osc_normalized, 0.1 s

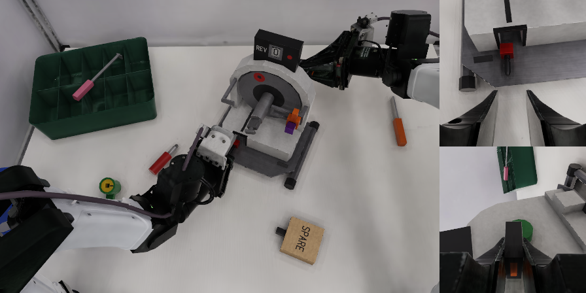R 490 -123 180, 40 88 -26, -10 -24 -97, 16. L 324 44 67, 82 -45 -36, -50 -87 -3, 29. Camera -3 6 703, 50 7 -86, 4 -100 -5

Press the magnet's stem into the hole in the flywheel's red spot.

[0.000, 0.000, 0.000, 0.000, 0.000, 0.000, 0.91, 0.000, 0.000, 0.000, -0.004, -0.004, 0.002, 0.35]
